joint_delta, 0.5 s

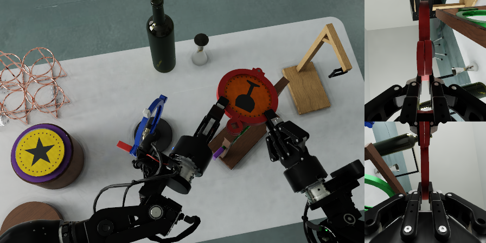R joints 7 -41 43 117 -25 -27 20, 411 -184 276, 95 32 -3, 11 -22 97, 13. L joints -57 7 -17 -98 34 43 16, 448 -85 291, 77 -60 -23, -12 21 -97, 14. Camera 202 34 1011, 29 -4 -96, -14 -99 0

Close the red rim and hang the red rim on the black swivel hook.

R501501500501497500500487 L499495500499500504501522
